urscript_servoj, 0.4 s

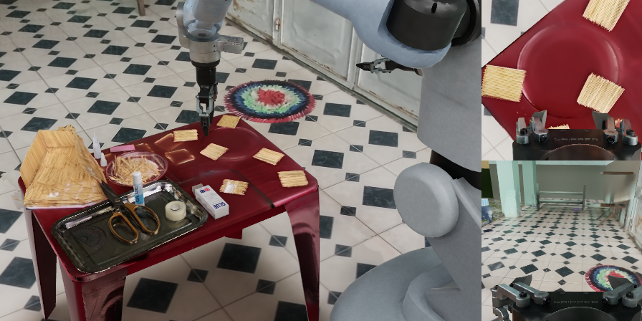R joints -75 81 33 115 7 -24 -6, 537 -232 124, 95 11 -29, 12 -99 2, 103. L joints 133 67 -56 -66 -32 -17 47, 574 267 44, 0 0 -100, -78 63 0, 65. Camera -577 893 793, 71 -45 -55, -53 -85 0
servoj([-1.3085, 1.4105, 0.5809, 2.0008, 0.1296, -0.4263, -0.1091]) # right
rq_move(0) # right
servoj([2.3140, 1.1657, -0.9798, -1.1509, -0.5645, -0.2944, 0.8246]) # left
rq_move(95) # left

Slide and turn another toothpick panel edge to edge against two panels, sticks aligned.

servoj([2.3958, 1.1798, -1.0036, -0.9643, -0.6684, -0.2713, 0.9049]) # left
rq_move(92) # left
